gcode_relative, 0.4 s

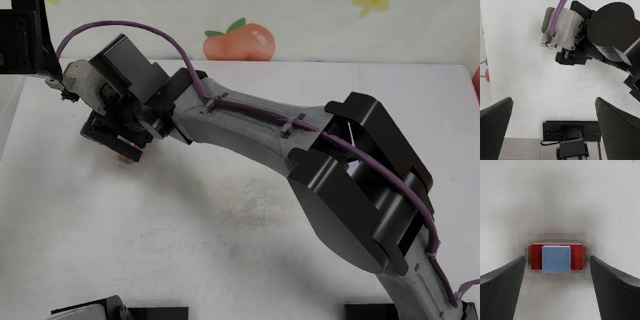R 332 247 51, 20 68 -71, 96 -29 -1, 69. L 276 277 326, 50 1 -86, -1 -100 -1, 87. Camera 59 48 614, 36 -1 -93, -1 -100 1

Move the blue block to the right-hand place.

T1 G91 G1 X-1.4 Y0.6 Z-0.9 A0.0 B0.1 C0.6 S68.1
